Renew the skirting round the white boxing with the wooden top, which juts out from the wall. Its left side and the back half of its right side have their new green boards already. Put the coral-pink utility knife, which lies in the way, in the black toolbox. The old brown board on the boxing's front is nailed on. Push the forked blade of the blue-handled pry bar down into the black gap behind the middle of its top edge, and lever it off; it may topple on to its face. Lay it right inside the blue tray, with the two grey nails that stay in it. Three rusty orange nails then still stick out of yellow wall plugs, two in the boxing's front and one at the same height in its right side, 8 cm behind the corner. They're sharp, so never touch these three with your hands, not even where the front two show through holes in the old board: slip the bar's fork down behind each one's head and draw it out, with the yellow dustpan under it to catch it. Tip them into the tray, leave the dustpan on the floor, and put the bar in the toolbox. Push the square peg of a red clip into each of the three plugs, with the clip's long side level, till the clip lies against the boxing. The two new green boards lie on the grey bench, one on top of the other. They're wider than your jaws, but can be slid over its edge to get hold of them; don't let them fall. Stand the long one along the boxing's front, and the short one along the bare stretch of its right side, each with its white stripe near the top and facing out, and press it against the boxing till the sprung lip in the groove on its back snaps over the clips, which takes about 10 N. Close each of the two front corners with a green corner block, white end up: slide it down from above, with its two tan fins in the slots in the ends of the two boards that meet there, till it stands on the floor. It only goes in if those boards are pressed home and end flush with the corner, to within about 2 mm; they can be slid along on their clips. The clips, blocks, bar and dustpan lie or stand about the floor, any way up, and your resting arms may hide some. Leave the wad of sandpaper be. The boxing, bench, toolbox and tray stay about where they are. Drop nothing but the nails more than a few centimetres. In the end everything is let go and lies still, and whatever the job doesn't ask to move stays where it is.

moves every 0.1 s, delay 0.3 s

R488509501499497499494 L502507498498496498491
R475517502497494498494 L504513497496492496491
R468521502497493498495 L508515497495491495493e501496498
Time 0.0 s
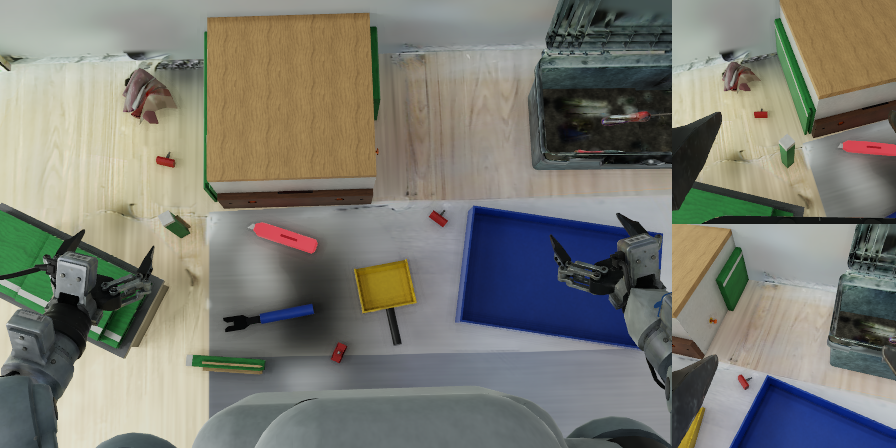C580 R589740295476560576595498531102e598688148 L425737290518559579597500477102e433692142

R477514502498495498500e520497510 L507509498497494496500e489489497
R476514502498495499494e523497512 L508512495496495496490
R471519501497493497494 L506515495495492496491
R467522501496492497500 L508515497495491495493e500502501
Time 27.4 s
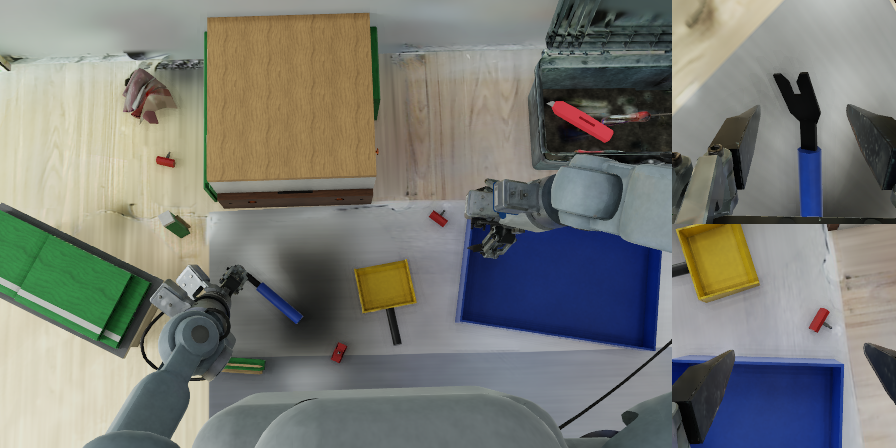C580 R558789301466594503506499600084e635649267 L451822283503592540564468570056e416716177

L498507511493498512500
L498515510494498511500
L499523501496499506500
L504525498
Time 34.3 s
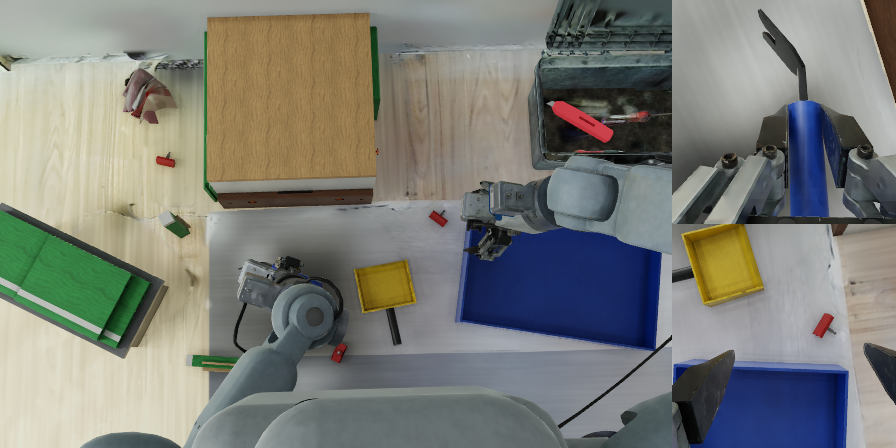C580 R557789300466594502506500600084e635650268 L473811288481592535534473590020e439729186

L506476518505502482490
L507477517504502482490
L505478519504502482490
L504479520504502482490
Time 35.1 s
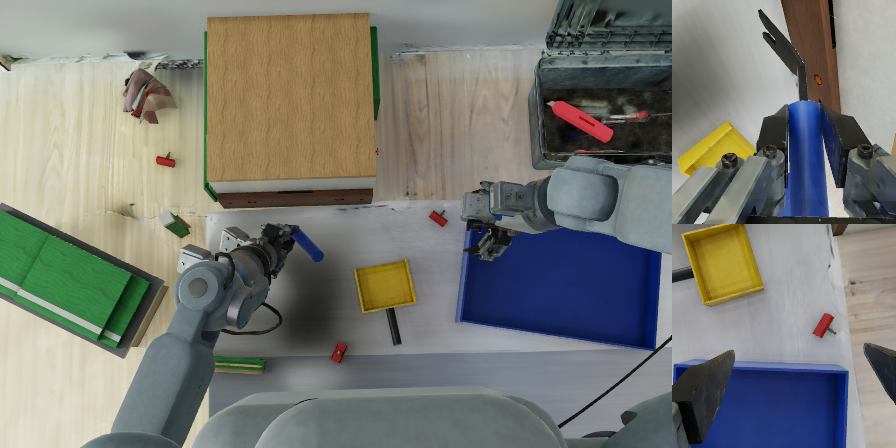C580 R557789300466594502506500600084e635650268 L484793301537582544518447583020e425724184

L492501519501501489490
L494501515501501491490
L493502514502500494490
L495503510501500495490
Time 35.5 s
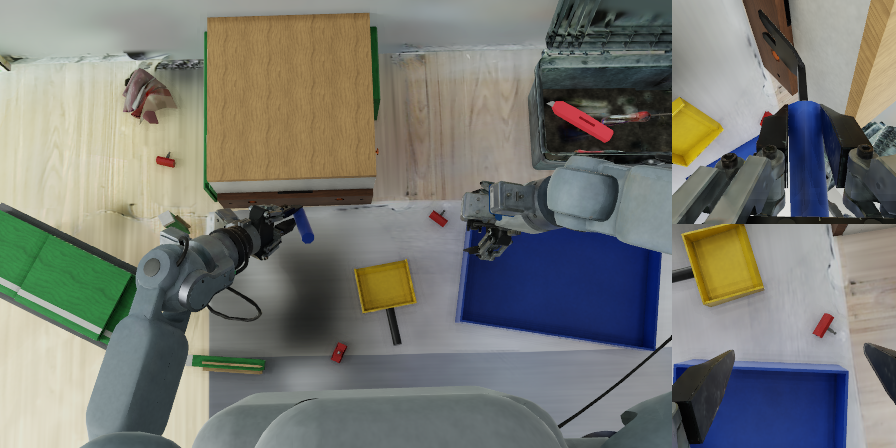C580 R557789300466594502506500600084e635650268 L486789309557569545508441580020e423724187

L496502509501500495490
L495501509501500495490
L495501509501500495490
L495501509501500496490e490498510
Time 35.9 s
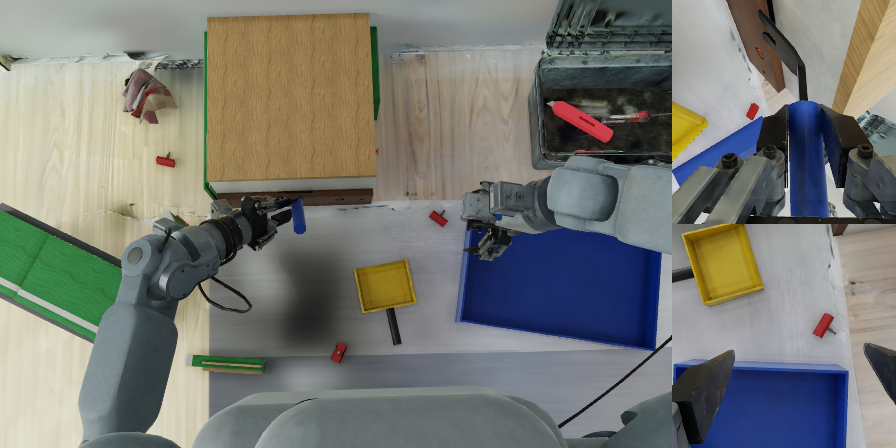C580 R557789300466594502506500600084e635650268 L485790313564562545503439579020e422725191

L496501508501500497490e487496509
L499501503
hold
hold
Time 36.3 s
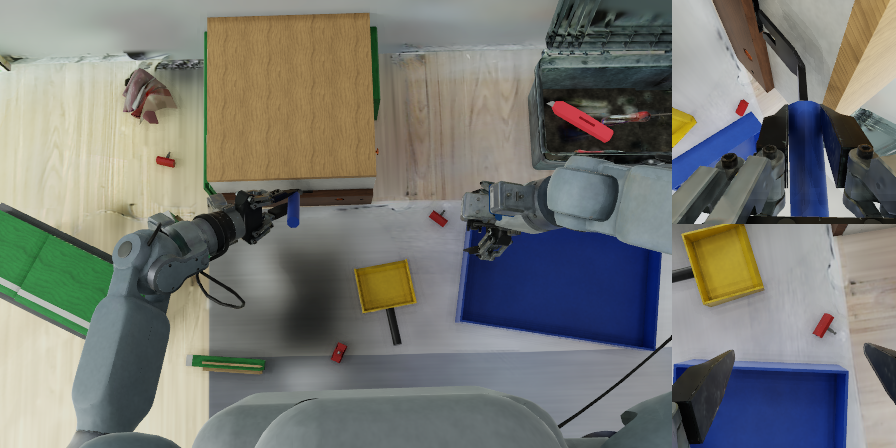C580 R557789300466594502506500600084e635650268 L483790316568557546500437578020e420725194

L500499502
L500499502
hold
hold
hold
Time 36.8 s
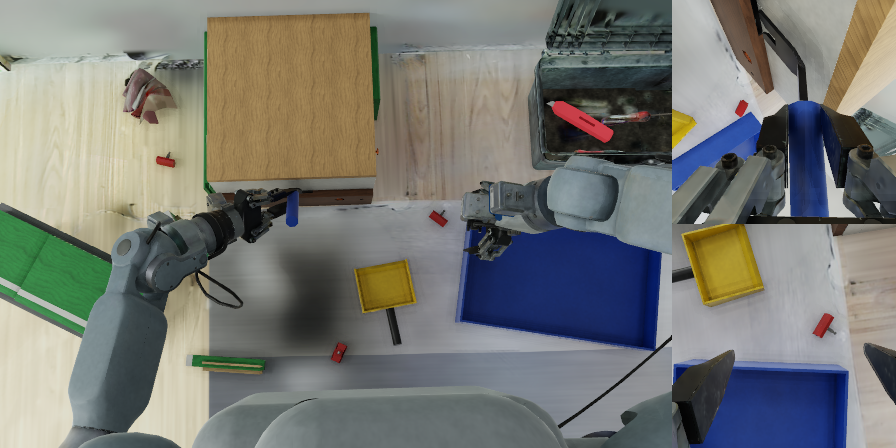C580 R557789300466594502506500600084e635650268 L483791316569556546500437578020e419725195

L500503502
L499506504499500500490
L499509505498500501490
L500509506e494499511
L501511504e493498509
L499513501
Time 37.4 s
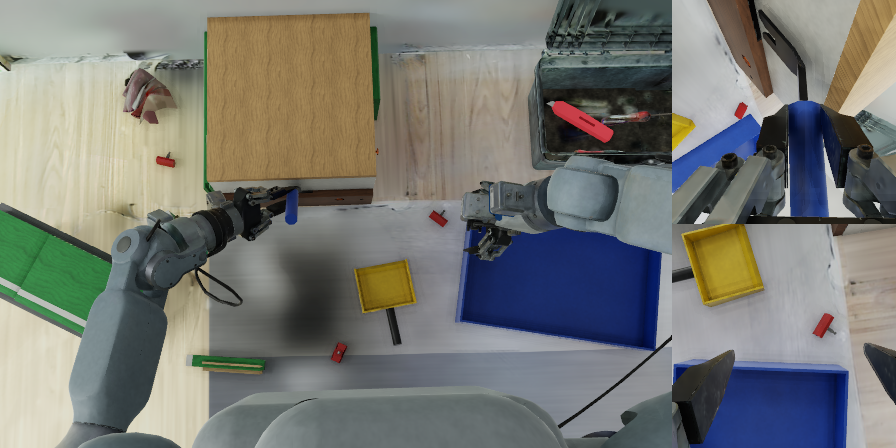C580 R557789300466594502506500600084e635650268 L483792318569557545500438578020e419725196

L499509500
L499508500
L500507500e494498505
L500508500e492497505
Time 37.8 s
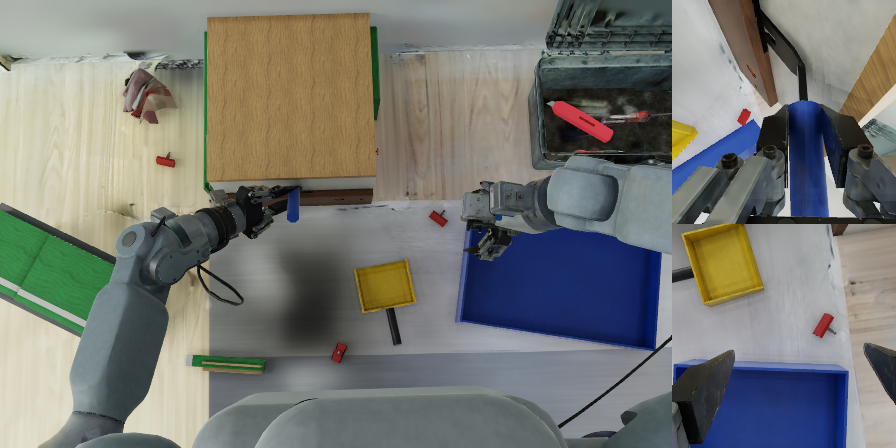C580 R557789300466594502506500600084e635650268 L483796319569557545500438579020e417725199

L499508500
L500507500
L500507500
L500505500
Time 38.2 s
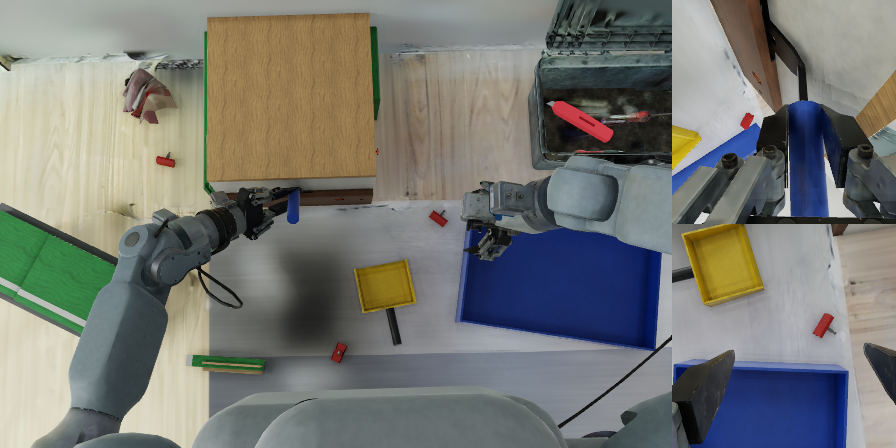C580 R557789300466594502506500600084e635650268 L483799319569557545500438579020e416724201

L500503500e493497504
Le493497503
hold
hold
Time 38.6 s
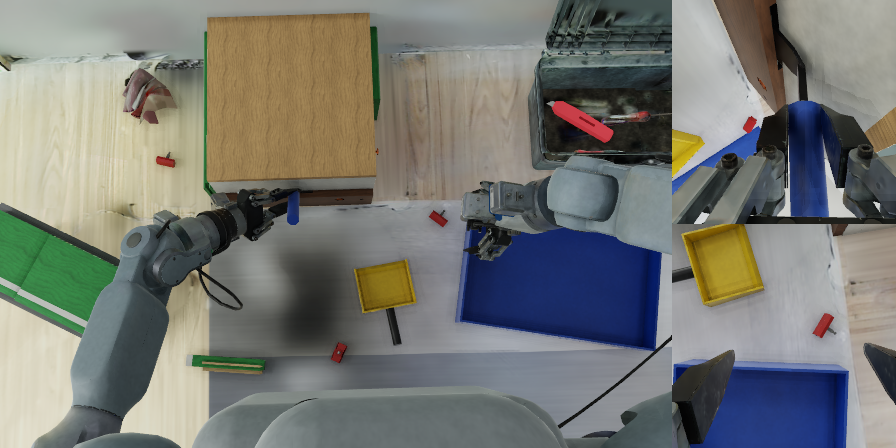C580 R557789300466594502506500600084e635650268 L483801319569557545500438579020e416725201

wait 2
L500502497504499500490
L500503494509500500490
L500503492511500500490
L500504492511499500490e493493490
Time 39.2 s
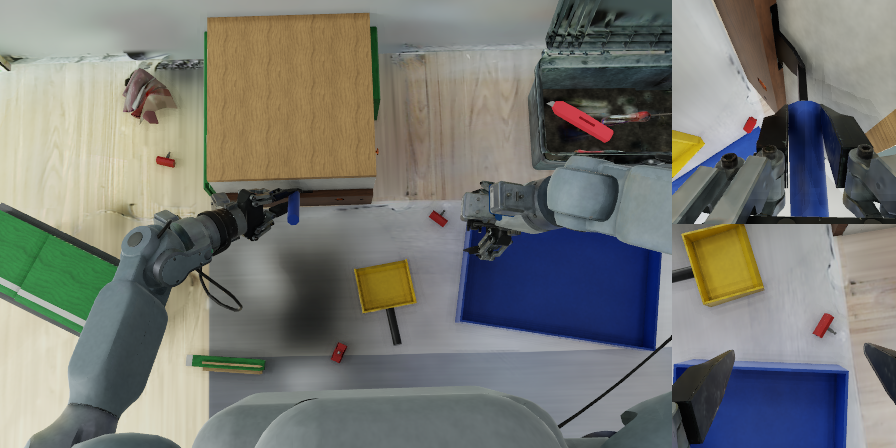C580 R557789300466594502506500600084e635650268 L483801319568557546500437578020e414724201

L500505492512499500490e490493493
L500506490511500501490
L500507491510500500490
L500507492509500500490
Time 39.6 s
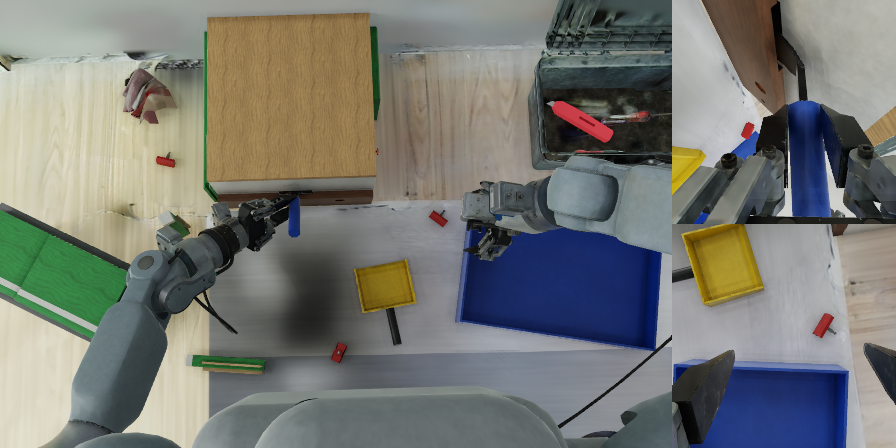C580 R557789300466594502506500600084e635650268 L483802316568549555500425567020e414722197

L499506495504500500490e491495505
L500506495503500500490e488495507
L500507494506501502490
L500507495505500501490
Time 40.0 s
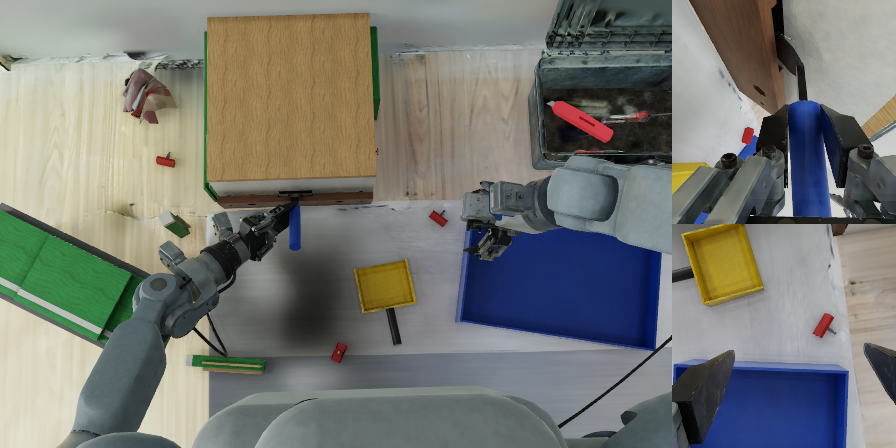C580 R557789300466594502506500600084e635650268 L483803314568540562499416555020e413722195

L500507495505500500490
L499507494507500501490e497499505
L499506495505500501490e494498506
L500504497
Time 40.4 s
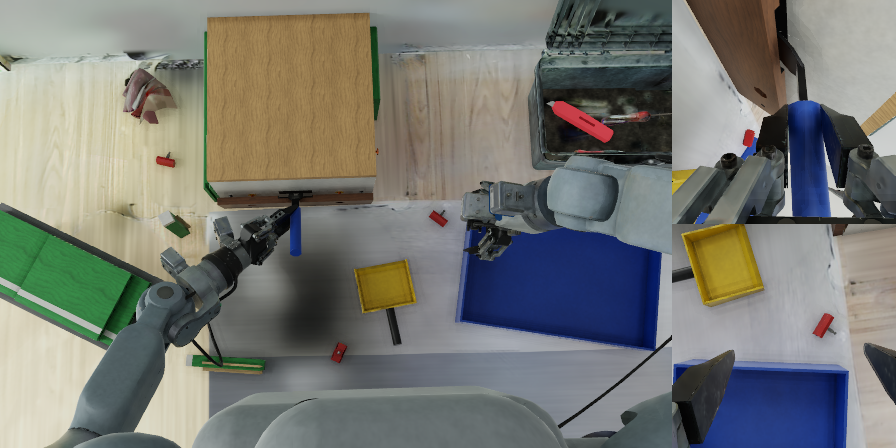C580 R557789300466594502506500600084e635650268 L483804312568535564500412548020e411721196

hold
hold
hold
hold
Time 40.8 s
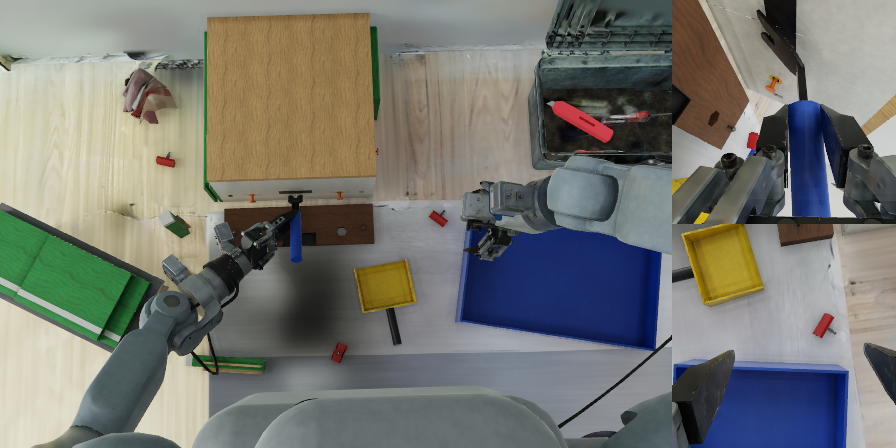C580 R557789300466594502506500600084e635650268 L483806311568532566501410543020e410721198

L502502502495498504490
L505505504489497508490
L510498506489496507490
L509496508489496508490
L509500507488496508490
L511499509489497507490
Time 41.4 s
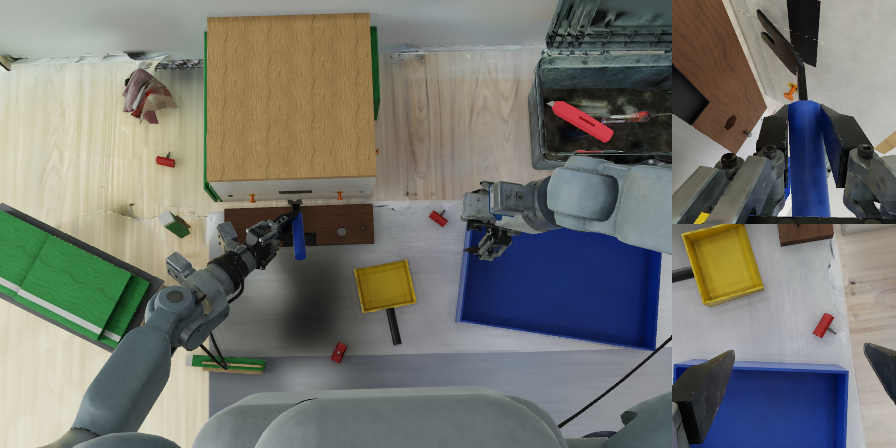C580 R557789300466594502506500600084e635650268 L484809312562545564507415553020e410720197

L507506508493498504490
L503514506498499502490
L500515489
L501507481
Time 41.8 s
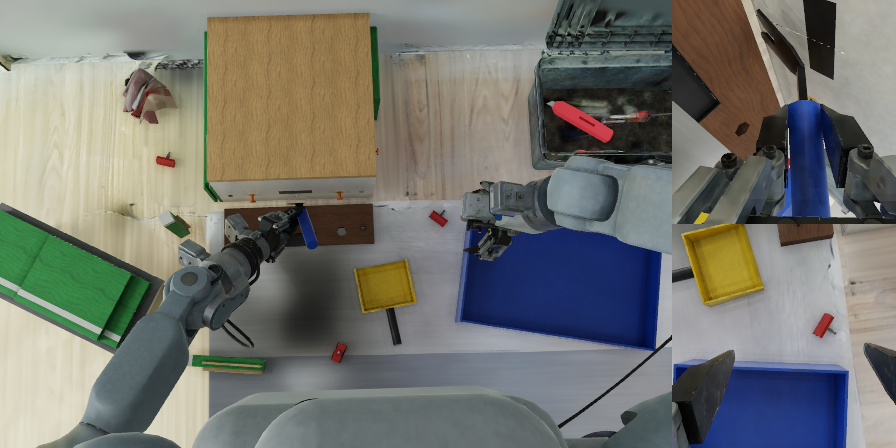C580 R557789300466594502506500600084e635650268 L486812314553562558513427567020e412722197

L502501480
L502500487
L502500489e502499490
L502500489e503499490
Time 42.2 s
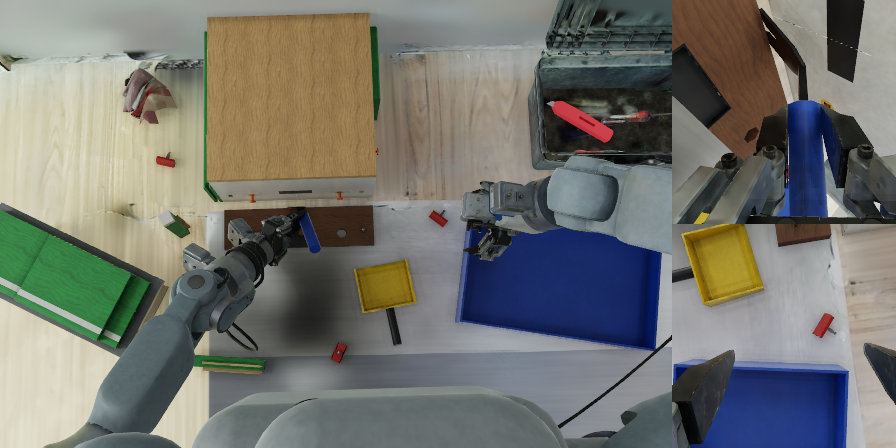C580 R557789300466594502506500600084e635650268 L486815311551564558514428568020e413722197

L502500489
L501500491
L500500492
L500500492
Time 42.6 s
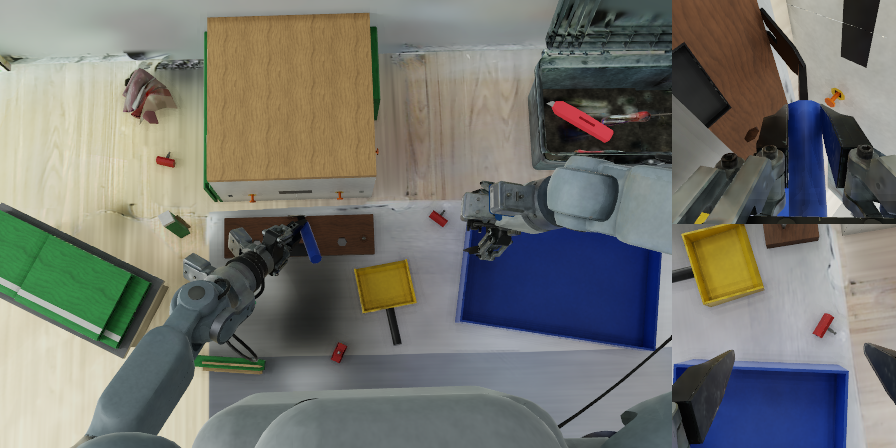C580 R557789300466594502506500600084e635650268 L487815307551564557514428568020e413721193

L500501492
L500500493
L500500495
L500500497
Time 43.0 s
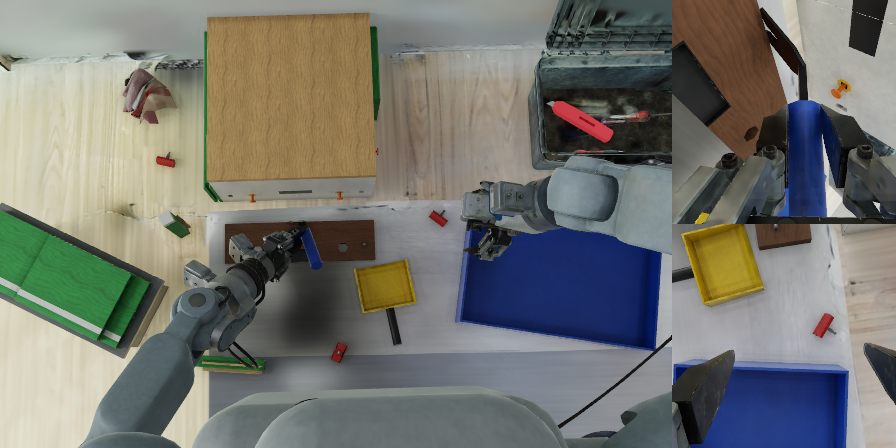C580 R557789300466594502506500600084e635650268 L487815304551564557514428568020e413720191

hold
hold
hold
hold
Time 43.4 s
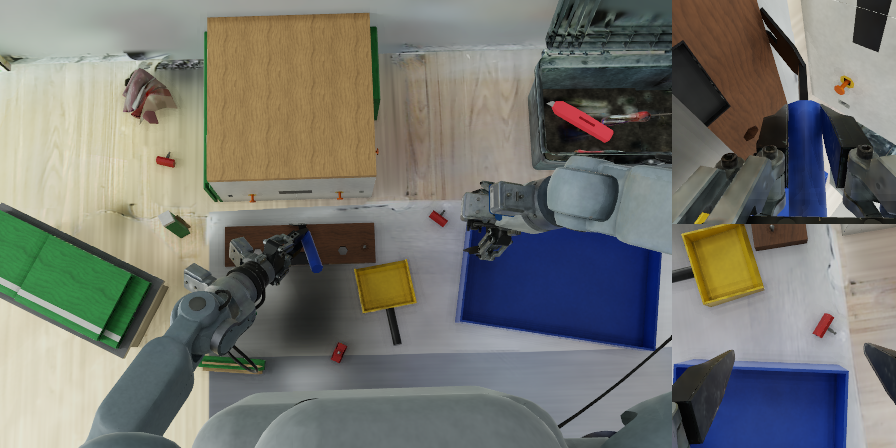C580 R557789300466594502506500600084e635650268 L487815303551564557514428568020e413720191

hold
R486505500 L498487503498500500490
R472510499500499501500 L496474506
R464512499500497501500 L497464512499500499490
R475510500 L500473509
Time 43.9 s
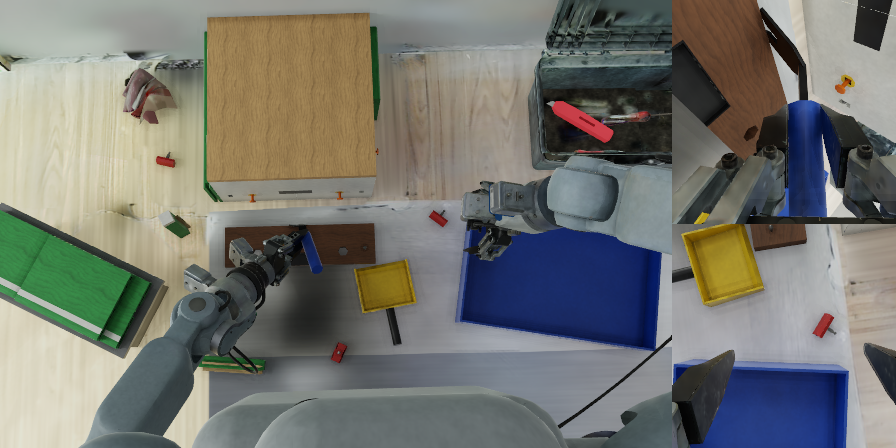C580 R556789300466594502506500600084e634651269 L487815303551565556514429569020e412720190

R475509500500499501508e489517511 L491478513497499500490
R471512501500499501508e486520512 L481480515493499500490
R464513500500499502506 L476474524494500500490
R473509501 L483480520e495500510
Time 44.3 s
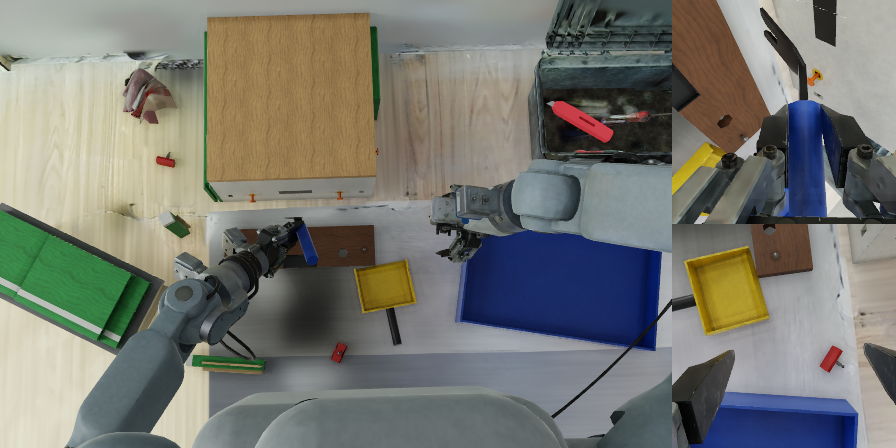C580 R544793300465594501504500600085e628656276 L485805305551567553514432572020e408717191

R476509500500499501500 L482487519497500500490e498502511
R471512501 L478493518493499500490
R464513500500498501500 L470492526493499501490
R474509501 L478494521496499500490
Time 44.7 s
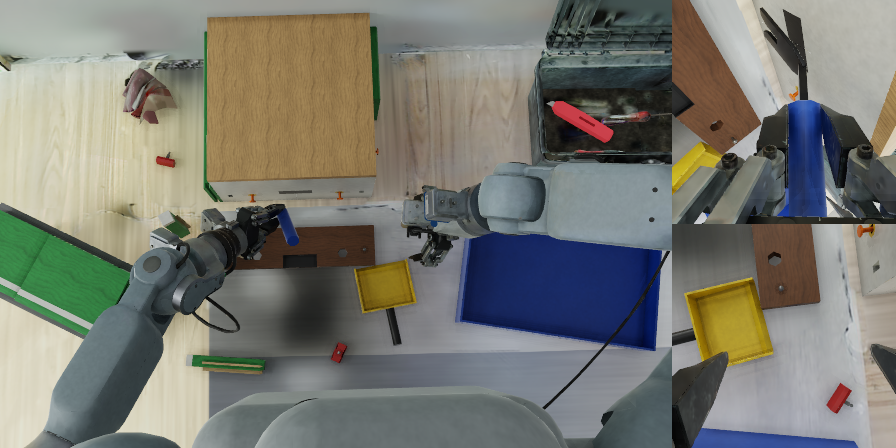C580 R533797299463593500503501600091e622663281 L477798310551572547515439578020e404716196

R476509502501499501508 L489496513
R471512502501499501508 L499499502
R464513499500499501506
R474509501
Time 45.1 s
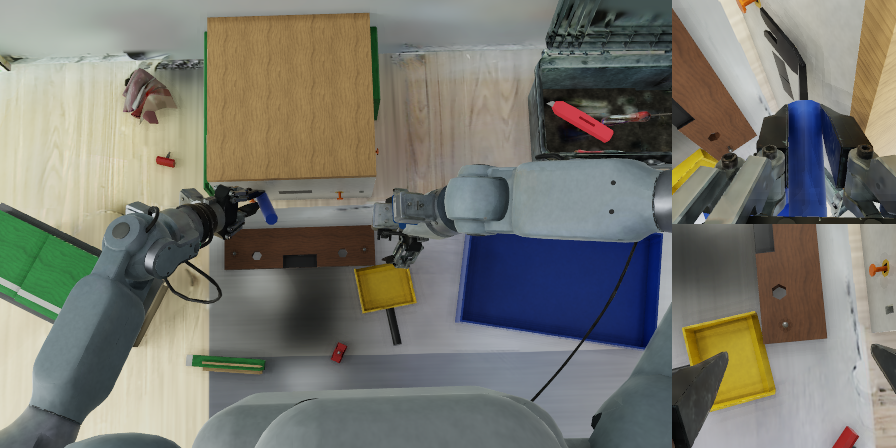C580 R521801299462592500500501600092e614669286 L468796317550576542514445583020e403716202

R475509501500499501500
R471512502
R465512500500499502500
R475509501
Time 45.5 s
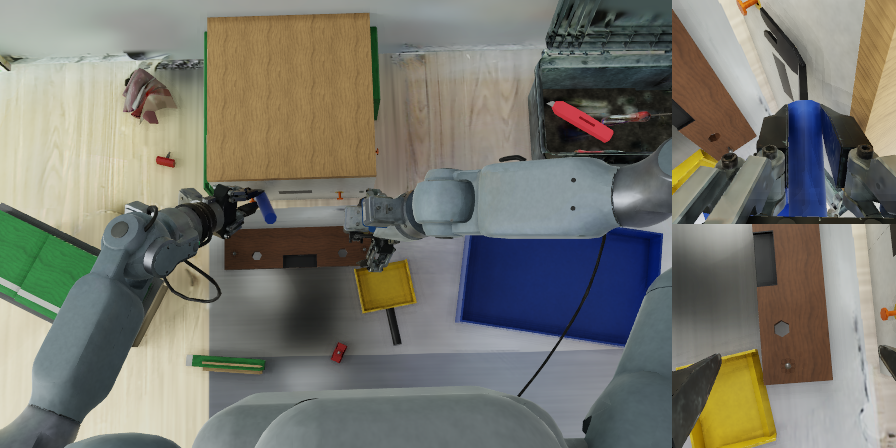C580 R509806298461592499499501600098e605675290 L468796317550576541514446583020e403716202

R480508502
R480508502501500501500
R480506501
R485506501
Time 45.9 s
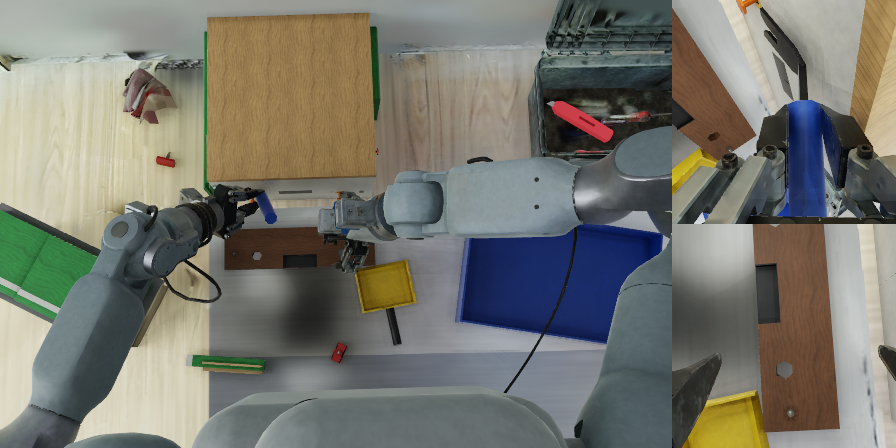C580 R498810298459591498498501600098e597681292 L468796317551576541514446583020e403716202

R488504502
R491504501500499500500
R492503502e490499504
R493502501
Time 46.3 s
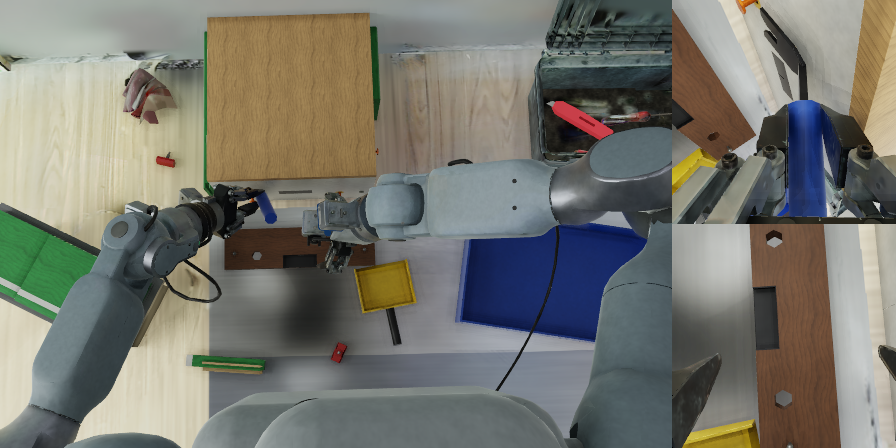C580 R491812298458591499497500600098e591684293 L468796317551576541514446583020e403716202

R494503501
R494503502
R494503501
R496502501
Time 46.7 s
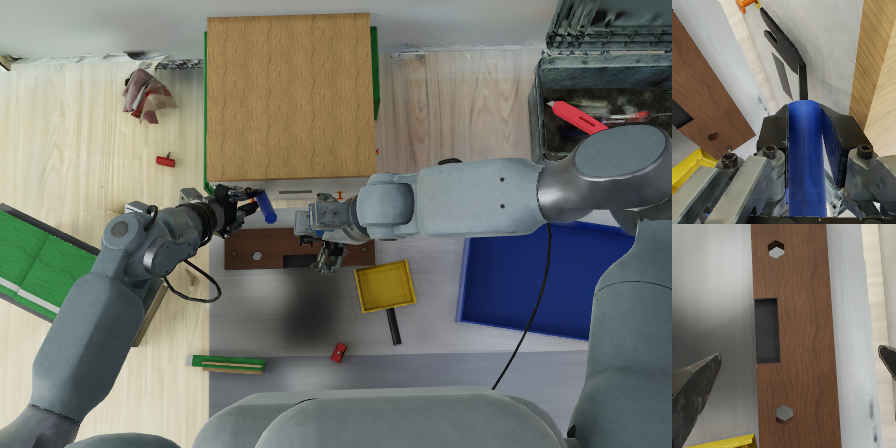C580 R488813298458591498496501600098e588685294 L468796317551576541514446583020e403716202

R498501501
hold
hold
hold
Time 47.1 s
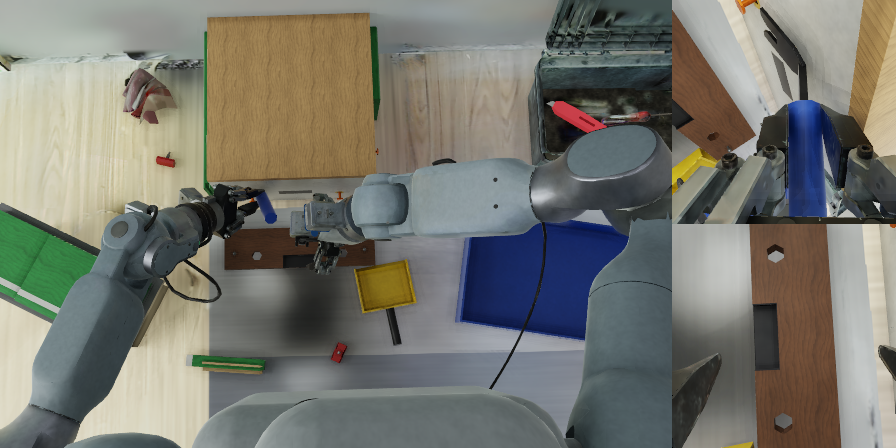C580 R487814298458591498496501600098e586686294 L468796317551576541514446583020e403716202

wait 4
R496514499
R493528498
R494532497
R499524498
R499519499e497517490
R499517499e498518489
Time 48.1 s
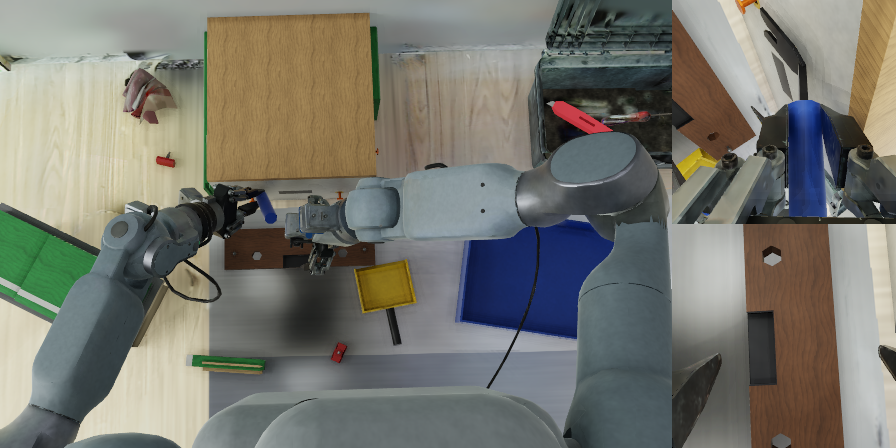C580 R484820298458591498496500600098e583690293 L468796317551576541514445583020e403716202

R498514498
R498511500
R498509500
R499508499
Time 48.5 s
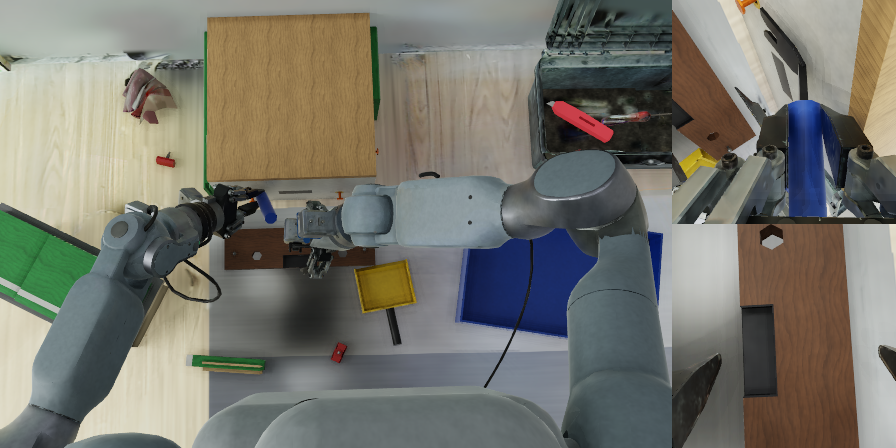C580 R483828298459591498496500600098e580696289 L468796317551576541514445583020e403716202

R499507499
R499507498e502510493
R500507499e503510492
R501504499499501501460
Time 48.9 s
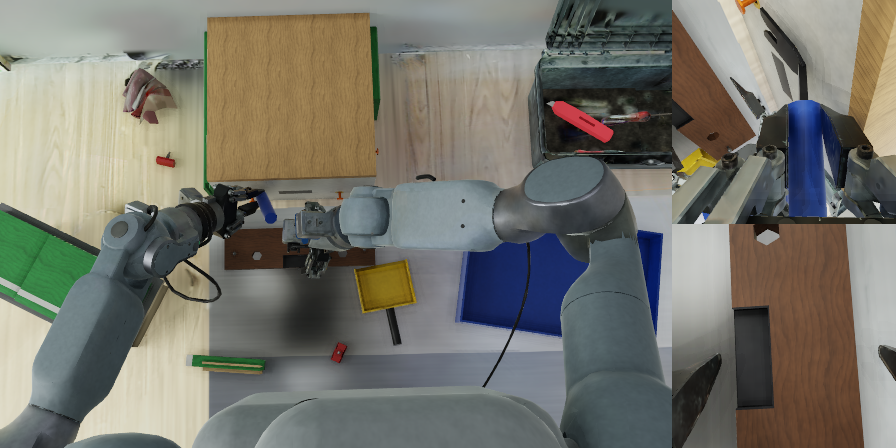C580 R482831298458591499497500600098e578699288 L468796317551576541514445583020e403716202

R502501501500501500460
R502500500500500500460
R502500500500500500460
R501500500500500500460
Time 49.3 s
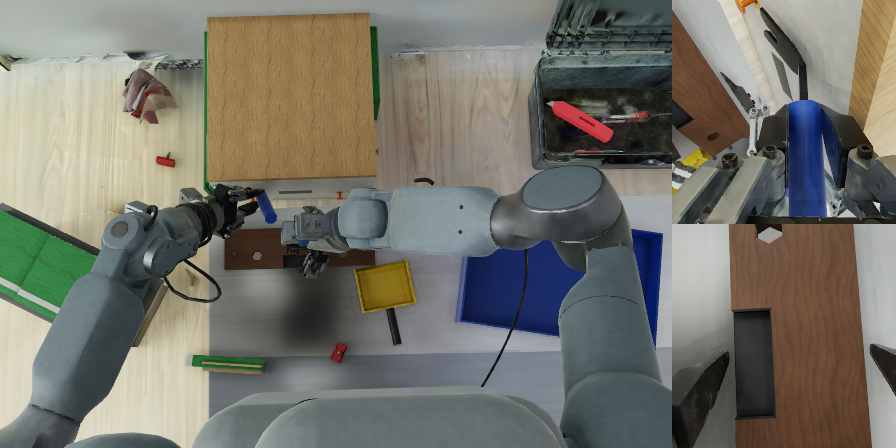C580 R482833298458591498497500600085e578702286 L468796317551576541514445583020e403716202

R501500500500500500460
R501498500
R501496500
R500496500
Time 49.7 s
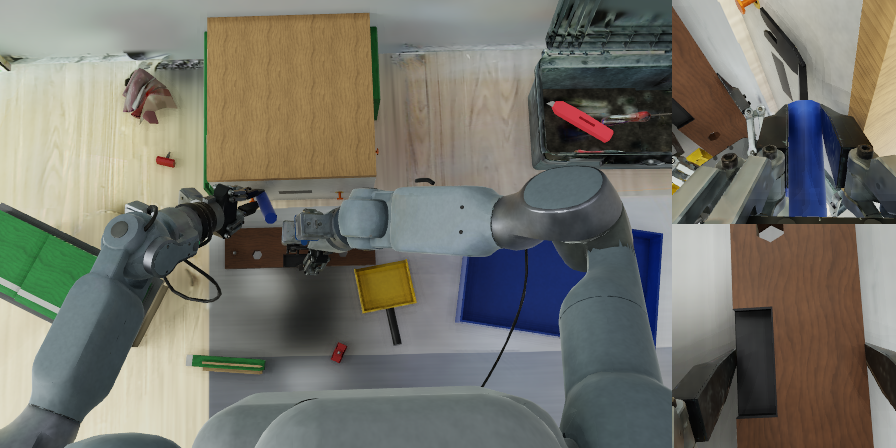C580 R482833298458591498497500600080e578702286 L468796317551576541514445583020e403716202

R498497501
R498498501
R498499501
R498499501
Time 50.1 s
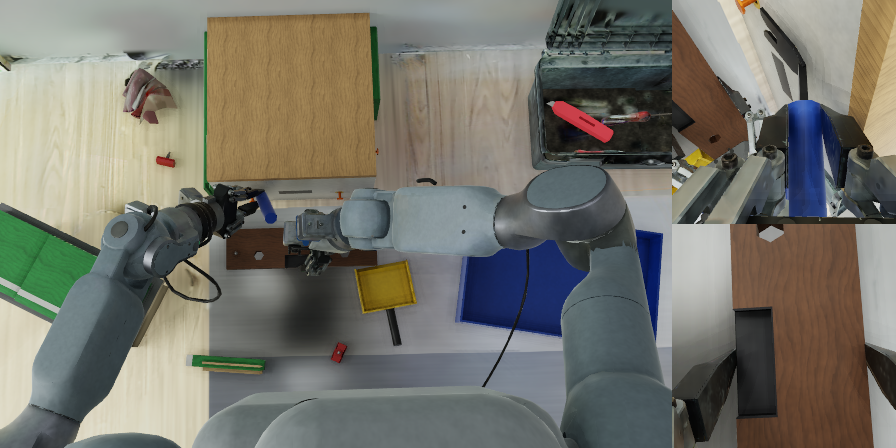C580 R483833297458591498497500600080e579701286 L468796317551576541514445583020e403716202

R498499501
R498499501
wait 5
R512483501
R524466501
R532470502500501500490
R531480499500502501490
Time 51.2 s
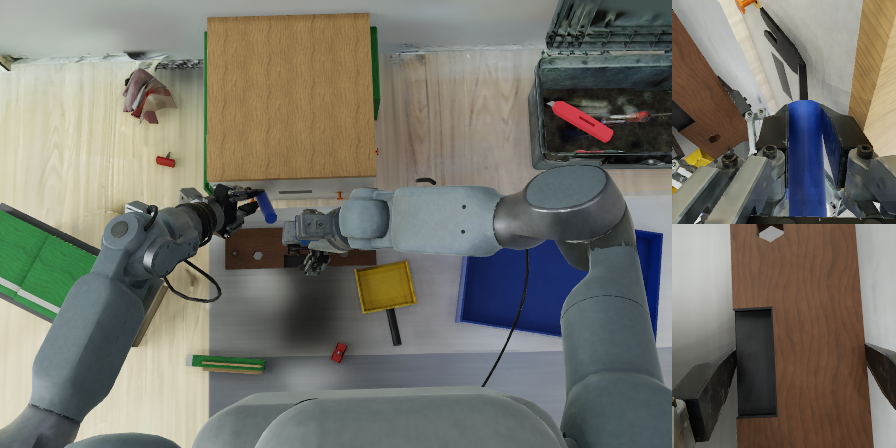C580 R483831297458591498497500600080e580700286 L468796317551576541514445583020e403716202

R533486496e535488492
R523492496
R521491497
R526488498499501501490
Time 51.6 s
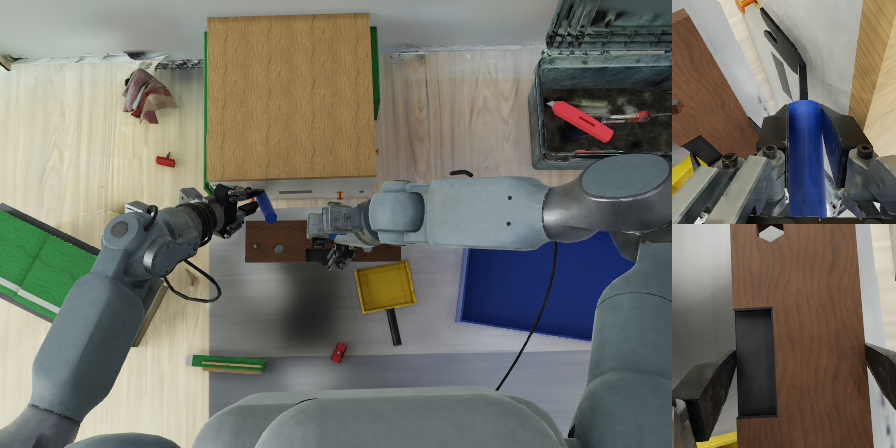C580 R495821299458591500499500600080e593693287 L468796317551576541514445583020e403716202

R537488500
R525493497
R522492496500500500490
R527489496500501500490
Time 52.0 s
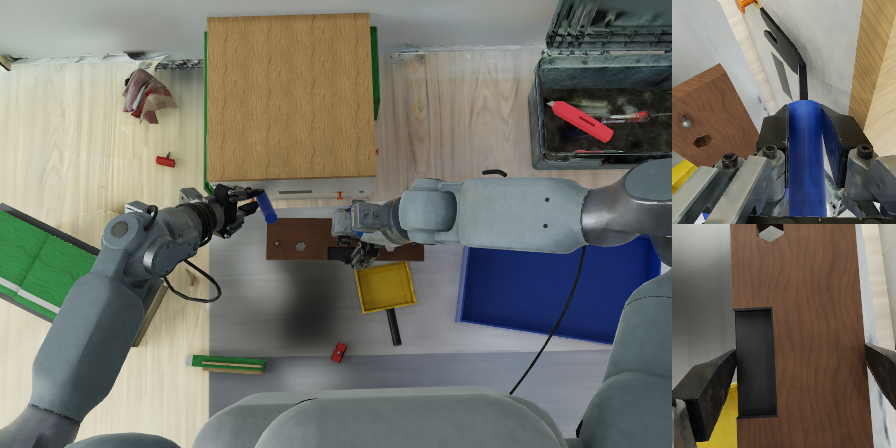C580 R506817299458591500501500600080e604688285 L468796317551576541514445583020e403716202

R537489498
R523493497
R522492497
R529489496499501500490
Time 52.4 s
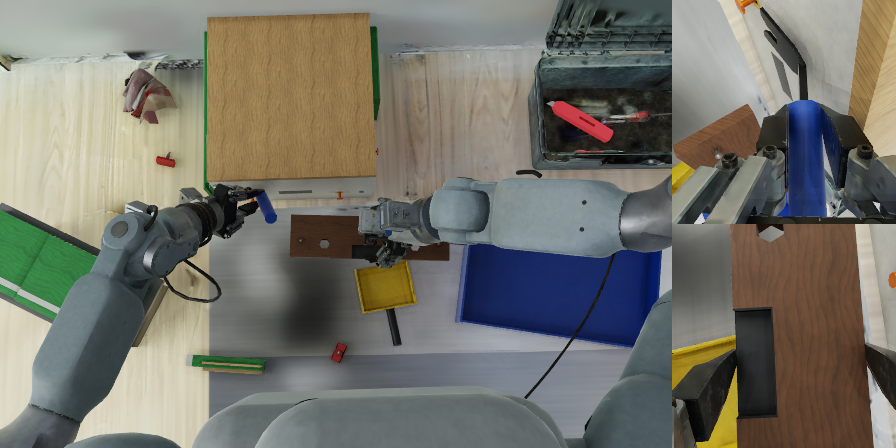C580 R517813299458591502502499600080e613683281 L468796317551576541514445583020e403716202

R538489499e529487478
R523493497e519494483
R521493497499502501490
R527490496
